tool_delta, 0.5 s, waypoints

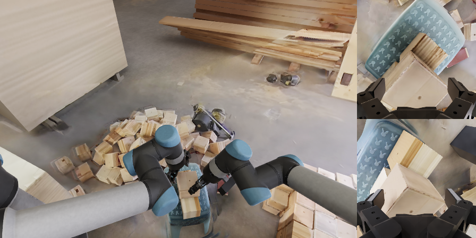R 64 755 349, -44 90 -1, -66 -33 -67, 85. L -8 736 401, 13 99 8, 62 -14 77, 85. Camera 1226, -2 71 71, 100 2 0

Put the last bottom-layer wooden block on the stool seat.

R388391426503507469501 L500500500500500500501
